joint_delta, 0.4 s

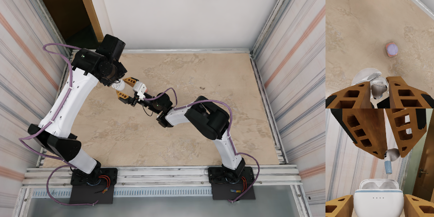R joints 52 124 66 80 -13 -8, 319 169 248, 37 86 36, 87 -46 20, 49. L joints -27 91 108 -80 -16 -61, 331 187 307, 52 6 -85, 52 -81 27, 15. Camera -174 0 939, 49 0 -87, -1 -100 0

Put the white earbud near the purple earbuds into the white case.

R500500500498501500459 L510512486504500511495
